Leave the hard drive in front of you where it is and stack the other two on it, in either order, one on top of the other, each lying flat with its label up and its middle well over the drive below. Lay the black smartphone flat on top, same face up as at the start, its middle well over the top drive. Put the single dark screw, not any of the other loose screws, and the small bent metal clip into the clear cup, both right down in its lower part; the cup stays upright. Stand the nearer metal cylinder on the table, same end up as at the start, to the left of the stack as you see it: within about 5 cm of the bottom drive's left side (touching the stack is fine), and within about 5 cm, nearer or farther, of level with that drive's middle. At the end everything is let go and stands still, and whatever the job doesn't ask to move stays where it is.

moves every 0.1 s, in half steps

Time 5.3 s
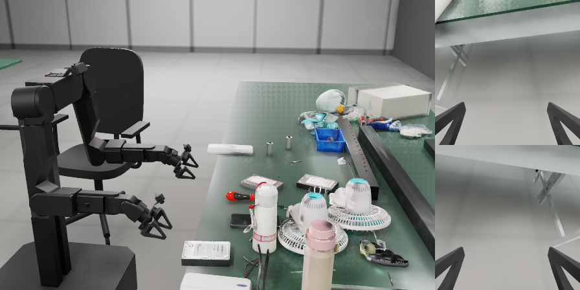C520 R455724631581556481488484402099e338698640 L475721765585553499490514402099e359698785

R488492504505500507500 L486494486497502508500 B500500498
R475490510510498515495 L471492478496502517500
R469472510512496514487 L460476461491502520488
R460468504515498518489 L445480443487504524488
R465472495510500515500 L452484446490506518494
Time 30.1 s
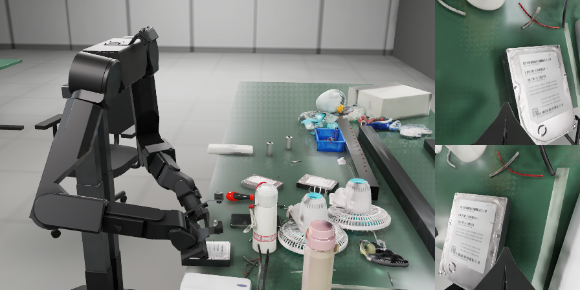C520 R492696548546582535515532406000e396638514 L492698580543581460477467408000e447656668

R499542506 L505532493
R503532506 L501528496
R507524503 L501522496
R502520502 L499516494
R503510508 L499506490
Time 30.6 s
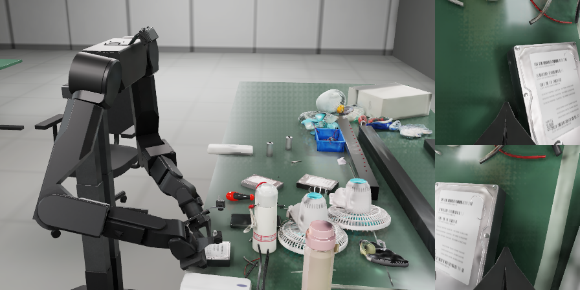C520 R491704548544583535514533406000e397639516 L493704580543581461477468408000e447656667

R506500513 L496498486
R506498515 L497494482
R507496517 L497494482
R507494517 L498496484
R507494517 L498496484e513496492
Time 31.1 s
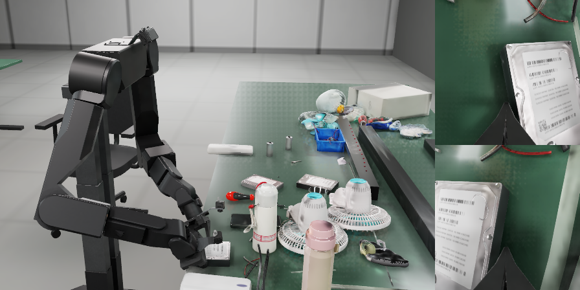C520 R491705549544583535513532406000e397640517 L493704578542582461479467408000e447656665

R507492517 L500494484e515496492
R505490521 L503490481
R505490520 L504492487
R506492515 L500494488
R503494510 L503494490
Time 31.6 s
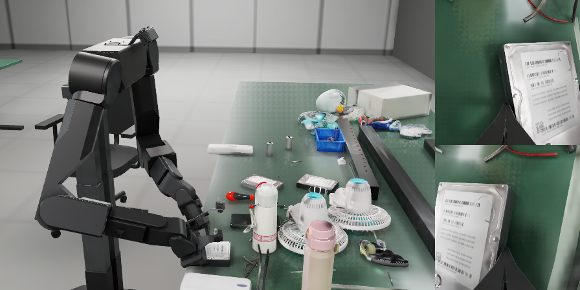C520 R491704551544583535513533406000e397641518 L493704577542582461479467408000e448655664

R503494510 L503494490
R503494510 L503494490
R503494510 L503492490
R503494508 L501494492
R503494508 L501494492
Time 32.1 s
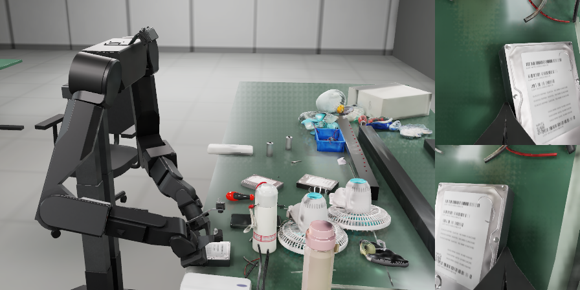C520 R491704551544583534512532406000e397641518 L493704577542582462480467408000e448655664

R503496508 L501494492
R503496506 L501494492
R503496506 L501494492
R503496506 L499494492
R503496506 L501494492
R503496506 L501494492
R503496506 L501492492
R503496506 L499494492
R503496506 L499494492
R501498504 L499494492
R501498504 L501494492
R501498504 L499494492
R501498504 L501492492
R501494508 L501490490
R501490510 L500486488
R502486512 L500482484
R502482516 L499480482
